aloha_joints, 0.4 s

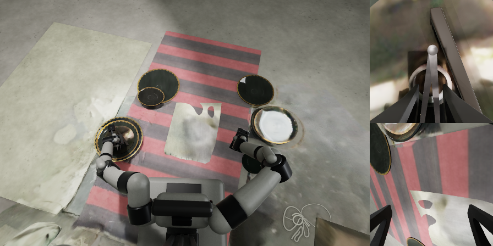R joints -91 46 -122 -92 -122 -28 -17, 426 -329 243, 56 -26 -79, -71 34 -62, 87. L joints -29 43 -35 -47 67 32 1, 452 473 58, 37 11 -92, 30 -95 0, 27. Camera -25 -8 1389, 43 1 -90, 3 -100 0
[-0.498, 0.752, -0.617, -0.818, 1.175, 0.558, 0.011, 0.30, -1.593, 0.795, -2.134, -1.608, -2.128, -0.497, -0.294, 0.97]

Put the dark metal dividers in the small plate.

[-0.511, 0.827, -0.672, -0.919, 1.269, 0.570, 0.061, 0.31, -1.593, 0.795, -2.134, -1.608, -2.128, -0.497, -0.294, 0.98]
